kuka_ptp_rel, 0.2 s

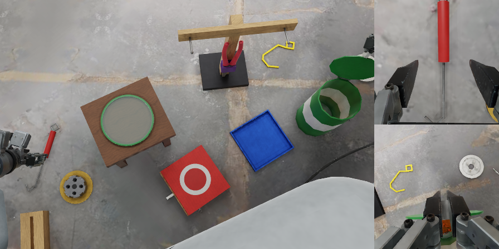R joints -130 26 81 120 122 -27 57, 314 -557 362, 35 -30 -88, -65 -76 0, 8. L joints 43 -49 0 -59 -3 36 45, 485 389 72, 23 -18 -95, -60 -80 1, 60. Camera 123 30 1200, 22 -10 -97, -40 -92 0

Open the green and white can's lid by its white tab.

R: PTP_REL {A1 -1.56, A2 -2.51, A3 0.59, A4 -2.50, A5 1.04, A6 0.49, A7 -1.93}
R: GRIP(3.7)
L: GRIP(60.1)
